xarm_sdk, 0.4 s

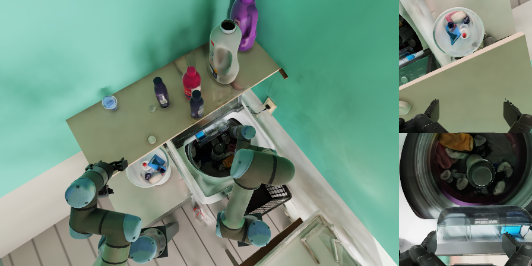R 606 -264 320, 34 19 -92, -43 90 3, 88. L 381 336 809, 50 1 -87, 0 100 1, 88. Camera 146 -8 1750, 32 -4 -95, -12 -99 0
right.set_servo_cartesian([605.7, -264.3, 319.9, 178.1, 22.9, -155.5])
right.set_gripper_position(850)
left.set_servo_cartesian([380.9, 335.7, 809.4, 179.1, 30.0, 179.3])
left.set_gripper_position(850)

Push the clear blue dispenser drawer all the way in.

right.set_servo_cartesian([616.4, -214.0, 193.7, 179.7, 24.3, -154.5])
